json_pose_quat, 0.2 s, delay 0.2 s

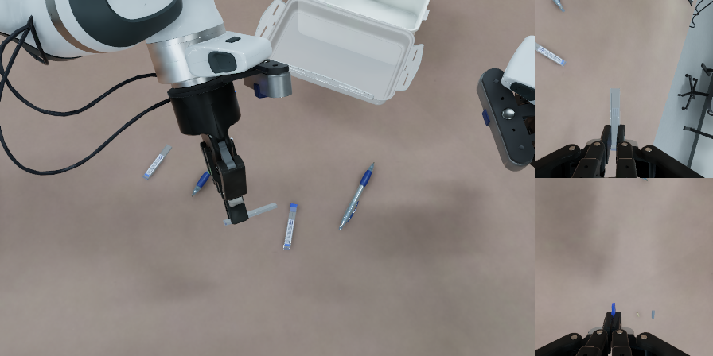R 379 -375 116, 18 -5 -98, 96 22 17, 3. L 253 29 171, -67 -24 -71, -64 -29 71, 10. Camera 0 -3 799, 43 -1 -90, 0 -100 1
{"right": {"position": [0.379, -0.375, 0.116], "rotation": [0.088, 0.624, 0.775, 0.039], "gripper": 0.003}, "left": {"position": [0.253, 0.029, 0.171], "rotation": [0.308, 0.770, -0.510, -0.228], "gripper": 0.010}}

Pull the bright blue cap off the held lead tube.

{"right": {"position": [0.376, -0.433, 0.088], "rotation": [0.014, 0.636, 0.772, 0.004], "gripper": 0.000}, "left": {"rotation": [0.308, 0.771, -0.509, -0.228], "gripper": 0.008}}
